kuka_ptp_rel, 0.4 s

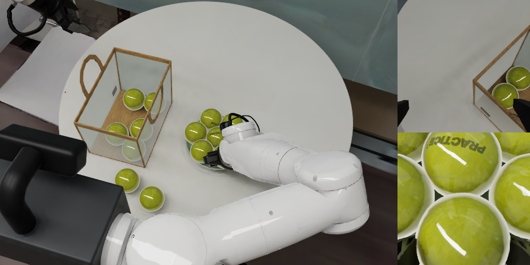R joints 10 -35 -50 -105 102 23 -16, 433 -206 44, 35 20 -91, 51 -86 1, 63. L joints -19 -36 23 -74 -73 43 -38, 582 239 307, 42 -42 -81, -71 -70 0, 87. Camera -200 -302 1165, 52 14 -84, 27 -96 1

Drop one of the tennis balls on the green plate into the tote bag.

R: PTP_REL {A1 4.80, A2 2.57, A3 0.47, A4 -3.20, A5 1.31, A6 4.39, A7 -0.53}
R: GRIP(22.3)
L: GRIP(88.1)
